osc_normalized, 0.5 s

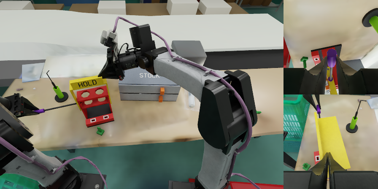R 317 164 251, -19 96 -21, 98 20 -1, 0. L 211 420 136, 30 -4 -95, 89 37 26, 15. Camera -69 -6 628, 64 3 -77, 7 -100 2

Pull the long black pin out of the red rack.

[0.000, 0.000, 0.000, 0.000, 0.000, 0.000, 1.00, -0.061, 0.167, 0.000, 0.010, 0.001, 0.009, 1.00]
